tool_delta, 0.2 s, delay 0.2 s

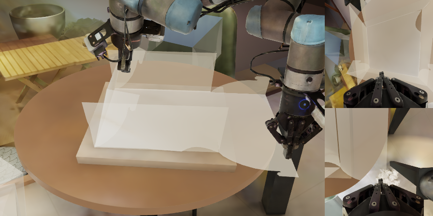R 309 535 671, 0 99 -12, 100 0 -4, 0. L -94 408 866, -10 89 45, -7 45 -89, 0. Camera 604, 1 52 85, 100 -1 0

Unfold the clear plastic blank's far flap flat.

R531499490500503501499 L487506514500500500499
